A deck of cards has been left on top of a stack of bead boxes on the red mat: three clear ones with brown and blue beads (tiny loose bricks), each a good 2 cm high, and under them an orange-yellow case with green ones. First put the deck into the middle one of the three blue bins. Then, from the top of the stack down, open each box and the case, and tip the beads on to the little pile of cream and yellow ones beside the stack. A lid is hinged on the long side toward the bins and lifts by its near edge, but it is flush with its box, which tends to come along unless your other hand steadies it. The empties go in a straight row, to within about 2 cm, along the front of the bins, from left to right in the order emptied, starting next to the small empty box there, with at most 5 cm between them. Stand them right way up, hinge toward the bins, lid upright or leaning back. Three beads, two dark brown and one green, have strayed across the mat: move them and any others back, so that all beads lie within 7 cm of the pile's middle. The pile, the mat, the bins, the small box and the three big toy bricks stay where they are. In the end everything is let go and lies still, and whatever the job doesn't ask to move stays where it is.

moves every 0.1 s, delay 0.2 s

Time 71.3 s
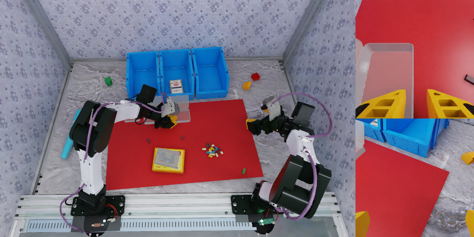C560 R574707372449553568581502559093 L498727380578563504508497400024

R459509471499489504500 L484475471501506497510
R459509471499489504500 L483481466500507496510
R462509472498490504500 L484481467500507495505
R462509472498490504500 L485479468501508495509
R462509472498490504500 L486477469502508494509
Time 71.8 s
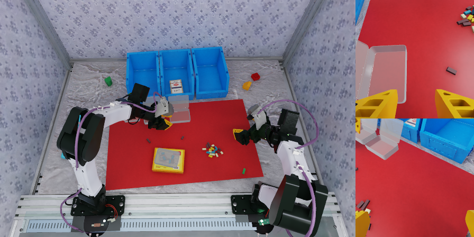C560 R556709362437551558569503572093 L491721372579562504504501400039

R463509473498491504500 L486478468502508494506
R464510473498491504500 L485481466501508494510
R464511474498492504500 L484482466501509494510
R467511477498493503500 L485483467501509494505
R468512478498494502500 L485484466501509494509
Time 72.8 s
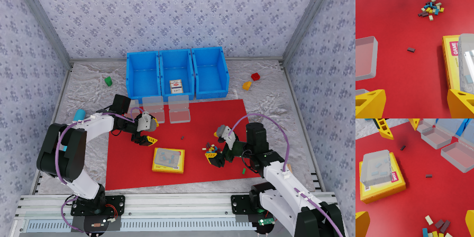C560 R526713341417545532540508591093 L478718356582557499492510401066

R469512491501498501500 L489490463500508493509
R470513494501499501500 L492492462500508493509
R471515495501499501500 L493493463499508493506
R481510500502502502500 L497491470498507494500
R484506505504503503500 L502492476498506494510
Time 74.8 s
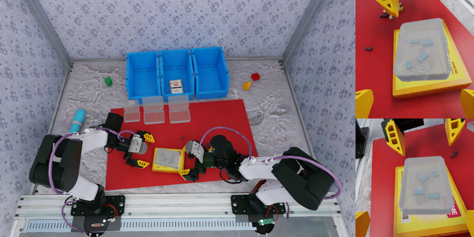C560 R500723331410542512517510598093 L473724339585552490479515403087

R499498506502504501500 L504491495498501497500
R499498505501503500500 L502496496497500499500
R500499503 L500500497497500500500
L499502497497500501500
L499502497
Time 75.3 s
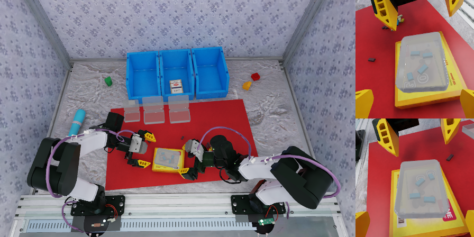C560 R500722332410541516521508597093 L475721338587548489479517404087

L499502498
L499502499
R501501498
hold
hold
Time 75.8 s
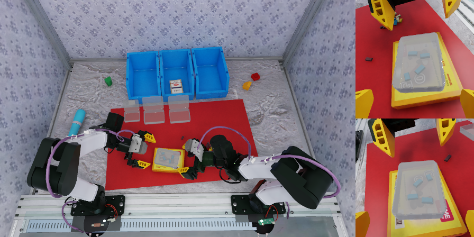C560 R500722333410541516521508597093 L474721337587548488479515403087

hold
hold
hold
hold
hold
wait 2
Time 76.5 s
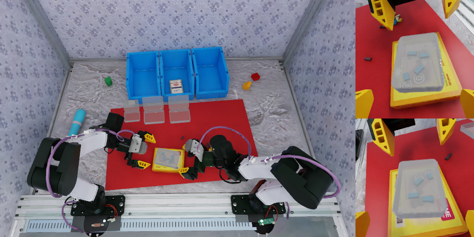C560 R500722332410541516521509597093 L474721337587548488479514403087

hold
hold
R494505502501500500500 L506506501
R488510504502500500500 L511513501
R483514507504500500500 L519516500
R480512512507501501500 L523517499
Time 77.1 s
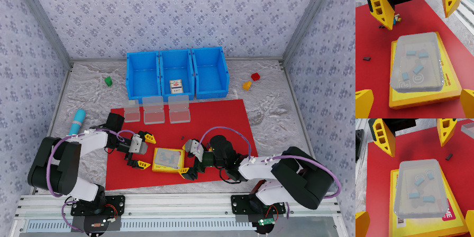C560 R499724331411542514520509598093 L476722336587548486477513404087

R482504515508501503500 L524512500502497501495
R485501516508501505500 L523508504503496500495
R490499514507501505500 L516504507503495500495
R493499511506501504500 L510503508502494500500
R496499508505501502500 L504502508502495500495
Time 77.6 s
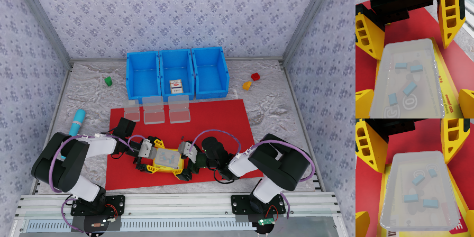C560 R494730334411543515520507598093 L484726333586548483474513404083

R497499507504500502500 L502503506502496500495
R497499506504500502500 L501503504501497501495
R498499505503500502500 L501503503501497501495
R498499505503500502500 L500503503501497501495
R498499505503500501500 L500503502501498500495
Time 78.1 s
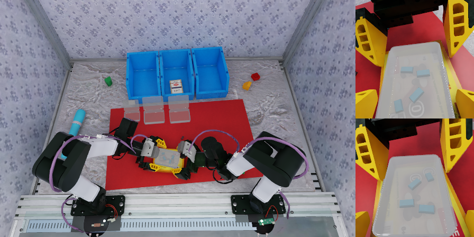C560 R494730335411542516521506598093 L485726334586548486477513404077

R498499504503500501500 L500501502502499500495
R499498503 L501500502502499500495
L501500501501500500495
L500500500500500500495
L500499500500500500495
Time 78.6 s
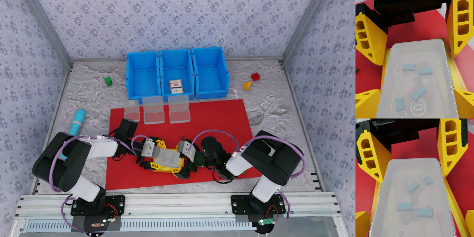C560 R493729335410541517520504598093 L485727335586549488479514403069

L500499500500500500495
L500499500500500500495
L500499500500500500495
L500499500500500500509
R502503505498500500500
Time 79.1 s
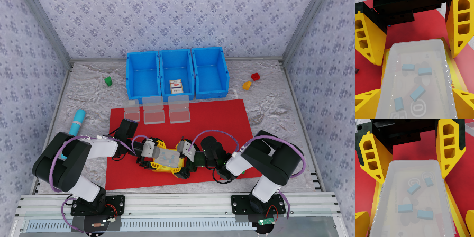C560 R493729336410540517520503598093 L485727335586549488479514403067

R503504511496500500500
R504504517495500501500
R502502515493498502500
R503501515494499501500 L500499498
R503500514496501500500 L500499496
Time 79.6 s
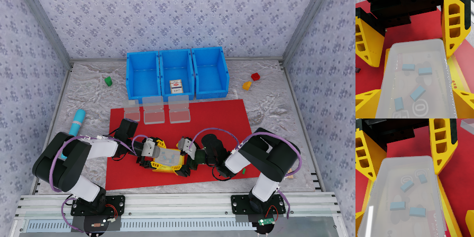C560 R493730338410540514519508598093 L485727336586549490480515403067

R503498512497503500500 L499499495
R503498510497504500500 L499500494498502499500
R503495510496504500500 L499500494498502499500
R503493510494504500500 L499500494
R504490510494505500500 L499500494
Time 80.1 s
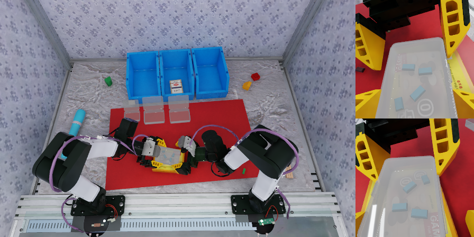C560 R493730339409540509515512598093 L486727337586549491480516403067

R504486511494505500500 L499500495
R504482511495506501500 L499500495
R503479512496506501500 L499500495
R503475513502506500500 L499500496
R503472513508506499500 L499501497
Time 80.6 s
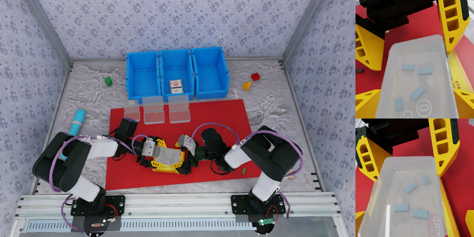C560 R493728338409541507514516598093 L486727336587549489479516403067

R504469516515506498500
R504471519521506496500
R504476521521506495500 L500500502
R505480521519506495500 L500500503
R505483520515506496500 L501500503
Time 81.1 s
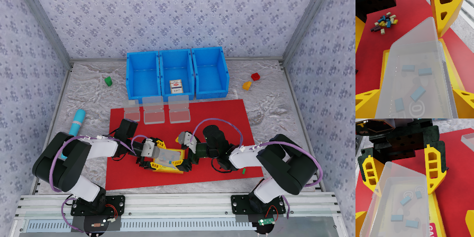C560 R494719340409540512514502599093 L485727334587548487478513403068

R505485522512507497500 L501500503
R506487523510507497500 L501500503
R506487524509508497500 L501500503
R507487525509508498500 L501500503
R508487527508509499500 L501500502
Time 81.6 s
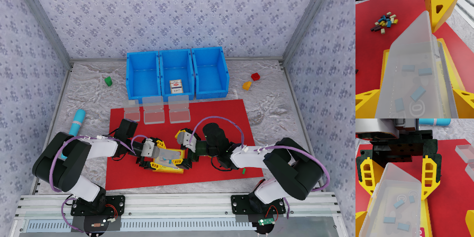C560 R493717341410541514512492599093 L485727335587548487479513403068

R508488528507509499500
R508489526506509499500
R508491524505509498500
R508494521505509498500
R508495520504509497500 L501500500501501500509
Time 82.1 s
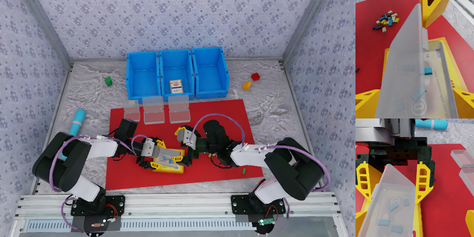C560 R493715344409539515512489599093 L485727335586549488479513403068

R508496519504509497500
R508496519503509497500
R508499515503508497500
R506503508501506497500
R503505500499502498500
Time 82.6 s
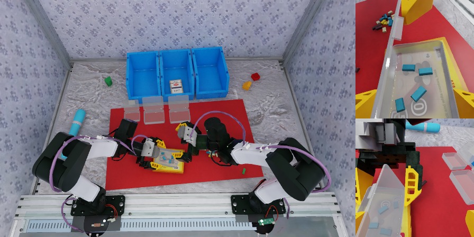C560 R494713349410538523518484597093 L485727335586549488479514403069

R500503494
R498500491498497501500
R498499491498496502500 L499500502
R497499491498496502500 L499500502
R497499492499497502500 L499500502
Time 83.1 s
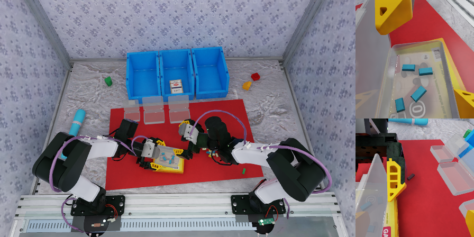C560 R496714351413541527522483596093 L485727335586549487477515404069

R498499493499497501500 L499500503
R499499494499498501500 L500500503
R499500495 L500499503
R499502495 L500500503
R499502496 L499500503
R499501497 L500500502
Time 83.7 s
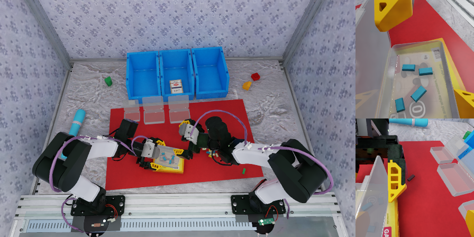C560 R496714351413541527522483596093 L485727335587549487477515404069

R499500498 L500500502
L500499502
L499500502
L500500502
L500500502500499500518
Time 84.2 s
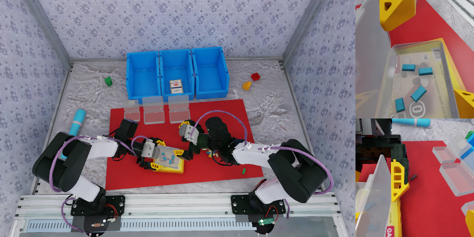C560 R496714350412541526521484596093 L485727335587549487477515404069

L500500501500499500518
L500500502500499500512
hold
hold
hold
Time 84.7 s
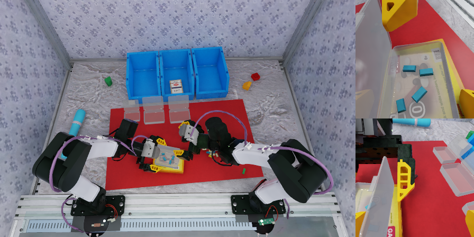C560 R496714350412541526521484596093 L485727335587548487478514403086

L490500503
L480498505
L468492506499500502492
L462485504498502503492
L469478491496504506466
L478474477493505507470
L492478464491505511461
L501485462490504514475
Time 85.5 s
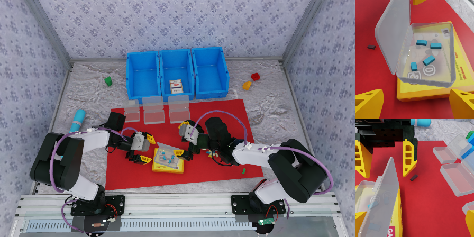C560 R496714350412541526521484596093 L473723339584554490482510402052

L515492467492503511483
L525497475493501507495
L529503485495498504500
L530509492497497502500
L524514498500496500500
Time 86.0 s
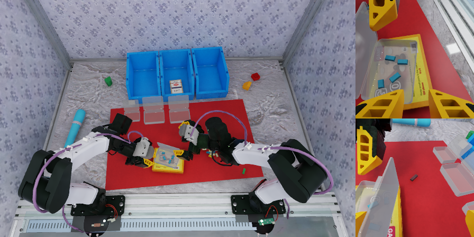C560 R496714350412541526521484596093 L479720327576562479475499403024

L520518502501496499500
L512518504501496499500
L507516504
L504508505503499498500
L503504503503500498500
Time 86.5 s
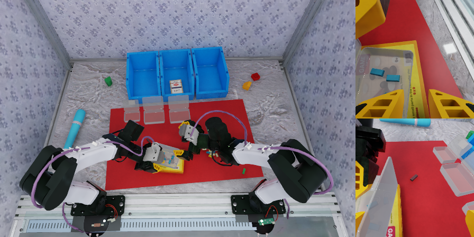C560 R496714350412541526521484596093 L485726325575563481479496402024

L502502502
L501502501
R502500509 L501502500501501499476
R505501518 L501502500501501499476
R505500525 L501502500501501499492
